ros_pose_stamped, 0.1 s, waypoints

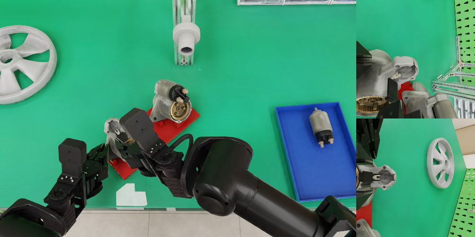R 477 147 153, 59 59 -56, 70 -71 -1, 38. L 473 218 82, 84 -19 -51, -22 -98 0, 6. Camera 155 3 885, 46 3 -89, 2 -100 -2
right_pose: {position: {x: 0.4773, y: 0.1469, z: 0.1532}, orientation: {x: -0.818, y: -0.331, z: -0.433, w: 0.184}}
right_gripper: {position: 0.0382}
left_pose: {position: {x: 0.4734, y: 0.2184, z: 0.0822}, orientation: {x: 0.864, y: -0.095, z: 0.491, w: 0.054}}
left_gripper: {position: 0.0058}

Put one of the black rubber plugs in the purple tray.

right_pose: {position: {x: 0.4903, y: 0.1616, z: 0.1366}, orientation: {x: -0.818, y: -0.329, z: -0.435, w: 0.183}}
right_gripper: {position: 0.0383}
left_pose: {position: {x: 0.4728, y: 0.2175, z: 0.0826}, orientation: {x: 0.863, y: -0.095, z: 0.493, w: 0.054}}
left_gripper: {position: 0.0045}
